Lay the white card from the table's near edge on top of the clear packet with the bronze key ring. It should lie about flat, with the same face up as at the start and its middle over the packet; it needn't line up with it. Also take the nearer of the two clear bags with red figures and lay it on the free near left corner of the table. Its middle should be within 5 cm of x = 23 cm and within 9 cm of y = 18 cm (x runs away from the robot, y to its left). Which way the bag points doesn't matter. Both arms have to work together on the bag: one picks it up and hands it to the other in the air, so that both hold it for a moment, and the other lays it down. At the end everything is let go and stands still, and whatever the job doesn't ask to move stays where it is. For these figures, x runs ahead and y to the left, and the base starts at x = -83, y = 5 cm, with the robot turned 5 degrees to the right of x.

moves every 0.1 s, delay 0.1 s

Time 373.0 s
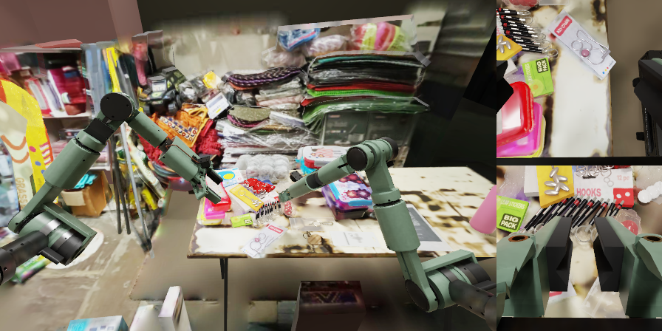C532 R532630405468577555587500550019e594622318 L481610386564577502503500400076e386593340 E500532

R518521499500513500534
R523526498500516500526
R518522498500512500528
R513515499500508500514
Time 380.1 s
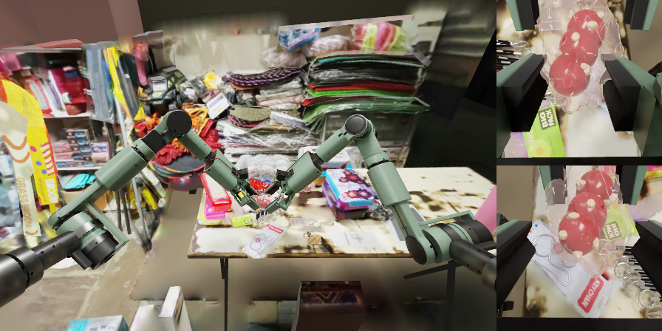C532 R513624391436577501502500600074e595603333 L507624392565576500499501400036e406592340 E500532

hold
hold
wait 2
R507492500 L492500500
R514484500 L485500500
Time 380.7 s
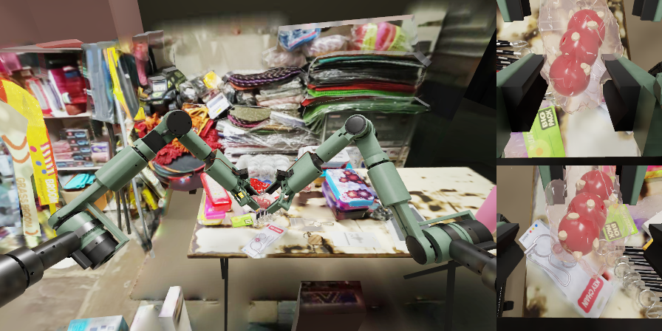C532 R514623390436577501501500600076e596603334 L506624392564577499498500400036e404593340 E500532

R527484498500500497500 L474502498500496500500
R537486496500500494500 L466504496500492500500
R548497493500501489500 L466509492500486501500
R556506489499501485500 L468512489500481501500
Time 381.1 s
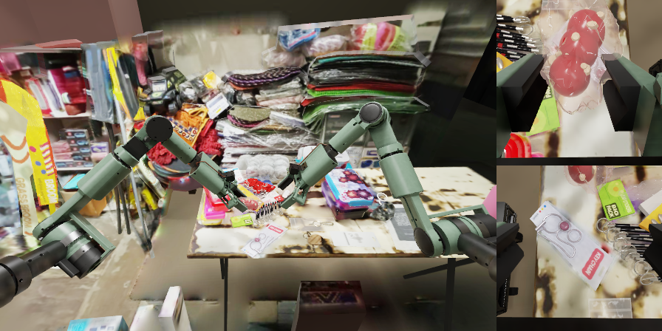C532 R529618388443582501502500600076e602600336 L494625390564577508512500401036e395601336 E500532

R558510489499501484500e518498501 L471514488500480500500
R559513489500501484500e517501499 L474514488500480500500
R558512488500501484500 L476516487500480500500
R558513488500501484500 L476517487500480500500
